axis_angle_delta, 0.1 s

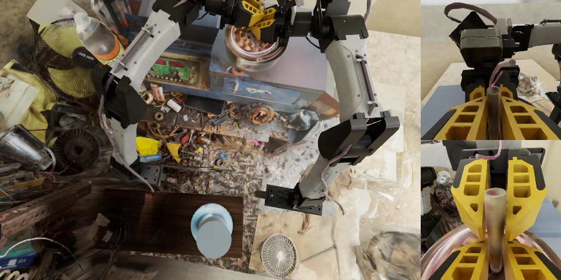R 430 -40 438, -1 98 -18, 100 1 1, 12. L 430 -40 480, -6 -100 -7, -100 6 0, 12. Camera -8 3 897, 22 5 -97, 17 -98 -1

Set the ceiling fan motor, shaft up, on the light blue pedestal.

right position: -3.8 0.3 0.2; rotation: -0.47 0.76 -0.45 1.5; gripper: 0.0
left position: -3.7 0.3 0.2; rotation: 0.14 0.73 0.67 2.2; gripper: 0.0
